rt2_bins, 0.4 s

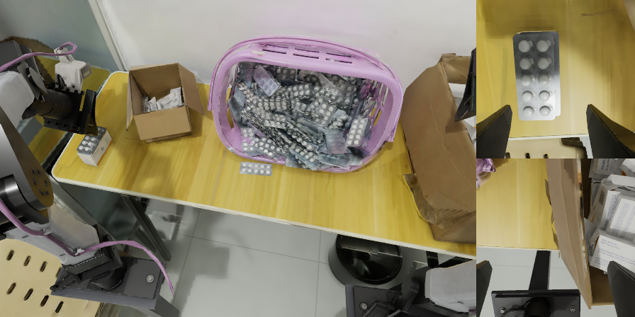R 276 -359 313, 47 -2 -88, -3 -100 0, 87. L 306 451 122, 54 -7 -84, -13 -99 1, 57. Camera -121 17 716, 54 7 -84, 12 -99 0

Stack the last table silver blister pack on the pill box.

0 128 128 128 128 128 128 0 117 89 128 121 129 107 90
